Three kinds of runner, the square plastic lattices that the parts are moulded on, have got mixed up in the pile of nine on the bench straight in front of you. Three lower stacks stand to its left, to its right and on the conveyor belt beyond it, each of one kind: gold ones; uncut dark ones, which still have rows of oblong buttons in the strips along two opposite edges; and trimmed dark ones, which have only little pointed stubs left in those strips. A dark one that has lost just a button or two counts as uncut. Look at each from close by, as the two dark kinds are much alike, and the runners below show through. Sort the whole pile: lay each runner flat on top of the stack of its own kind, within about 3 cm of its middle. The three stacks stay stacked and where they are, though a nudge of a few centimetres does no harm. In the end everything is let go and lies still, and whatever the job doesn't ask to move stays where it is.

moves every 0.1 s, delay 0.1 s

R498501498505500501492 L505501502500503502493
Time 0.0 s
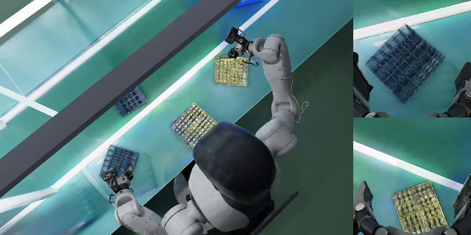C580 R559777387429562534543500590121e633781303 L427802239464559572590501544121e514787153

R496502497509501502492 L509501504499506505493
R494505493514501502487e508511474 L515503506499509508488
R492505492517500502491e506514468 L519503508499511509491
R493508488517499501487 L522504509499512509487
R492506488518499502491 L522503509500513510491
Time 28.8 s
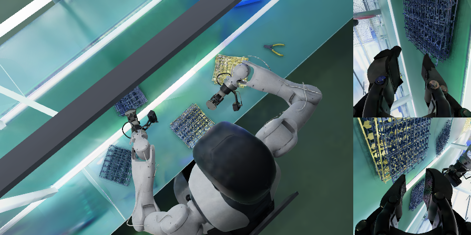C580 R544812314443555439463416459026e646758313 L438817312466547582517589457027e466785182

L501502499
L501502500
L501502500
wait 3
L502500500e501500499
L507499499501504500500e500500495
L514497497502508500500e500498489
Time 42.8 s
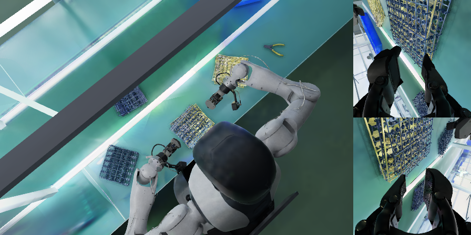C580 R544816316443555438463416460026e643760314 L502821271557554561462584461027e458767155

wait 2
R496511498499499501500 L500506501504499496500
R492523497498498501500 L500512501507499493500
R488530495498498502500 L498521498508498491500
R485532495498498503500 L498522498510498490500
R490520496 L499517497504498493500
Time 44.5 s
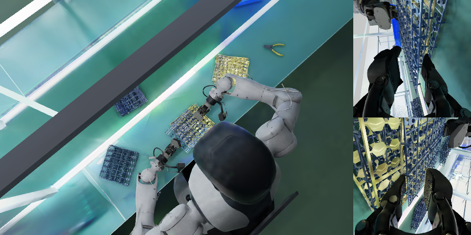C580 R529832302444550434468414462026e632772314 L503834273564522574485598484024e466777159

R503496504 L500501500500500500476
R501497502 L500501500500500500480
R500498501 L500500500500500500492
R500499501 L499501499499500500493
R500499502 L499501499499500500493
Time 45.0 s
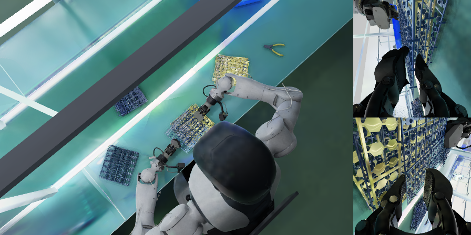C580 R530831303444551434467414461026e633770315 L503834274564522574486598484008e466777159

R500499502 L499501499500500500493
R506493508 L499491499
R513487513501501499500 L499482500
R521481521502502498500 L500468500
R526478524502502498500 L500460500500499500495e485479488
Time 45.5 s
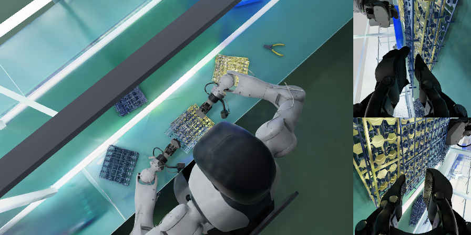C580 R534826308444551435467414461026e636766316 L503827273564522574486598483005e464774157

R528478526503502497500 L500458500e485478489
R527479524503502497500 L501458500
R517488514502501498500 L500474501
R507498505 L500489501
R502501499 L500498501
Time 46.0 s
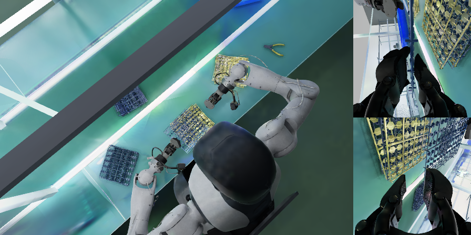C580 R543818317444555438463416459026e642756317 L503813273564522574485597483005e459767153

L500498501
L500498501
L500498501
L500498501
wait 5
L488501510500494500497
L476503519500488500497
L481503514499491500497
L481503514499491500497
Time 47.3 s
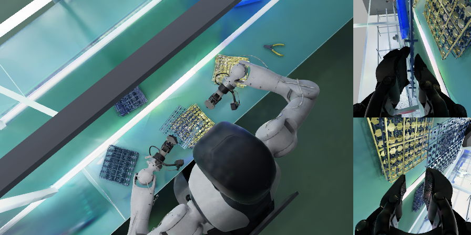C580 R543818317444555438463416459026e642755317 L496813279554522581488598482005e460769154

L475503519500488500497
L476503518500488500497
L476503518499488500497
L473503520499487500497
L475502519500489500497
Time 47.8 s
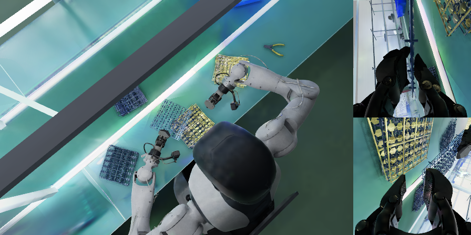C580 R543818317444555438463416459026e642755317 L483815289534523591492597479005e462773156

L474502520500488500497
L471502521500486500497
L476501519500488500497
L475502519500489500497
L472502521500487500497
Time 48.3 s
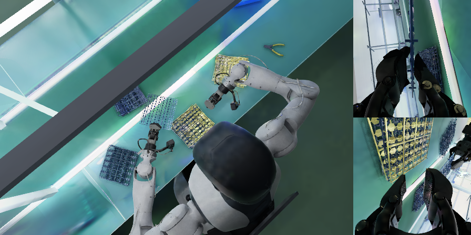C580 R543818317444555438463416459026e642755317 L471815298516523596497597477005e465778161

L474501519500488500497
L476501520500489500497
L472502522500487501497
L475501520500488501497
L476501519500488500497
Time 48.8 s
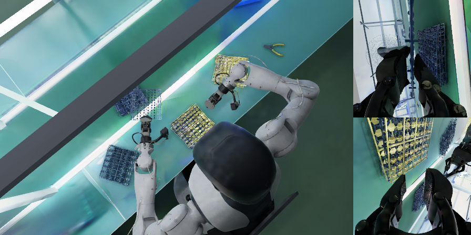C580 R543818317444555438463416459026e642755317 L457816308493523597502597477005e468784169

L472501521500487500497
L475501520500489500497
L475501520500488500497
L472502521500486500497
L476501519500489500497
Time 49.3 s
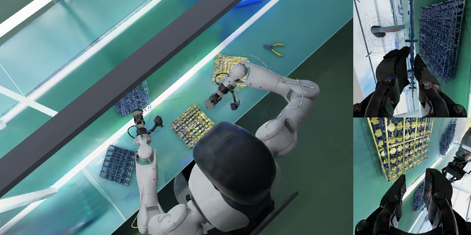C580 R543818317444555438463416459026e642755317 L444818318471523593507597478005e472788181

L478509518501490501497
L476518517503489502497
L486517512502493501497
L494519506501497501497
L497521504503499502497
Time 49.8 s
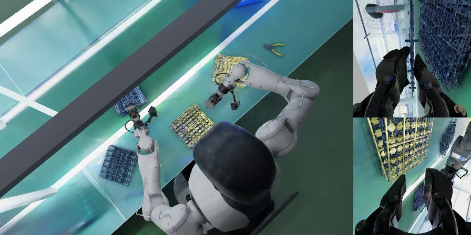C580 R543818317444555438463416459026e642755317 L435823324458518589508598484005e476791192

L499520502501500501523
L501512501500500500523
L501504502496500499517
L502506501492501497500
L501502501492501496500
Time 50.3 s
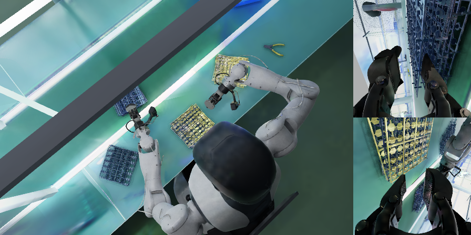C580 R543818317444555438463416459026e642755317 L435830324458523588510597479026e477791194

L500503499491500496500
L505499488491500496500
L510496477492500496500
L511486475492500496500
L511476479493500497500
